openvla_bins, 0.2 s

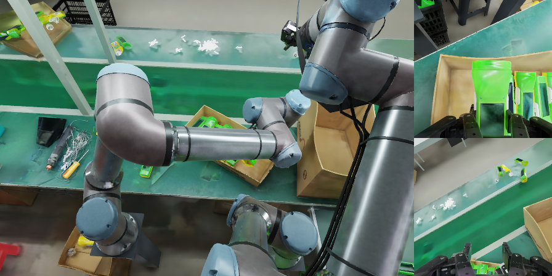R 247 -239 635, 3 -10 99, 84 55 3, 49. L 199 47 940, -24 51 82, -80 -59 13, 40. Camera 936, 1 -57 -82

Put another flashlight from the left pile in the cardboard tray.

128 128 128 128 128 128 143 127 132 135 128 128 128 0
